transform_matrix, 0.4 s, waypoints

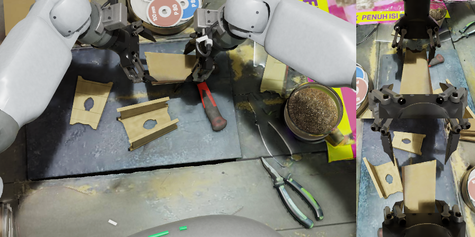R 560 -112 167, 7 38 -92, 99 -17 0, 67. L 574 -42 208, -8 -51 -85, -99 17 -1, 97. Camera 133 -1 1252, 27 -6 -96, -21 -98 0
right matrix: 0.156 0.985 0.070 0.560 0.907 -0.171 0.384 -0.112 0.390 0.003 -0.921 0.167; gripper: 0.067
left matrix: -0.148 -0.986 -0.083 0.574 -0.841 0.169 -0.513 -0.042 0.520 -0.006 -0.854 0.208; gripper: 0.097

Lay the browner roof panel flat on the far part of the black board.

right matrix: 0.157 0.985 0.070 0.561 0.906 -0.172 0.386 -0.112 0.392 0.003 -0.920 0.167; gripper: 0.049
left matrix: -0.165 -0.982 -0.097 0.569 -0.845 0.191 -0.499 -0.064 0.509 -0.001 -0.861 0.165
